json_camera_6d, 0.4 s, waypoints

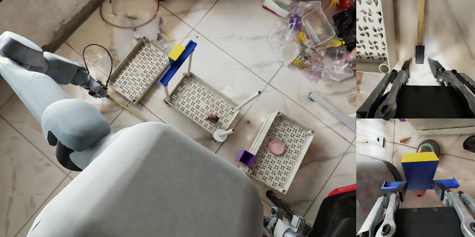R 346 446 959, -37 -4 93, 86 37 36, 64. L -445 -145 1207, 5 19 98, -53 84 -13, 42. Camera 1181, 0 -16 -99
{"right": {"position": [0.346, 0.446, 0.959], "rotation": [0.353, -0.930, 0.106, 0.858, 0.367, 0.358], "gripper": 0.064}, "left": {"position": [-0.445, -0.145, 1.207], "rotation": [0.849, 0.508, -0.144, -0.526, 0.840, -0.133], "gripper": 0.042}}

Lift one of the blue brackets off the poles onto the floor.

{"right": {"position": [0.358, 0.530, 1.006], "rotation": [0.558, -0.722, 0.410, 0.757, 0.645, 0.105], "gripper": 0.028}, "left": {"position": [-0.445, -0.145, 1.207], "rotation": [0.848, 0.510, -0.144, -0.527, 0.839, -0.132], "gripper": 0.042}}
